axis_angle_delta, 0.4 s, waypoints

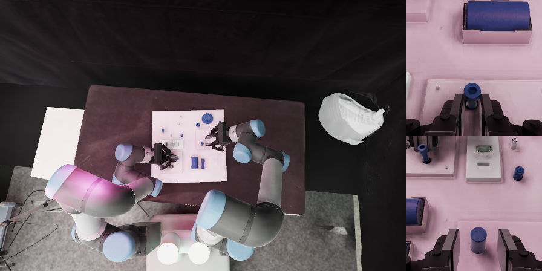R 471 -129 103, -1 71 -70, 100 2 0, 28. L 395 50 40, 2 -71 -70, -100 -2 0, 11. Camera 140 -86 1445, 26 -1 -97, -1 -100 1

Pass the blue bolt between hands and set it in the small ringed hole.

right position: 0.0 0.0 0.0; rotation: -0.36 0.35 0.86 0.1; gripper: 2.8
left position: 0.0 0.0 -0.4; rotation: 0.34 0.92 -0.20 0.1; gripper: 0.0
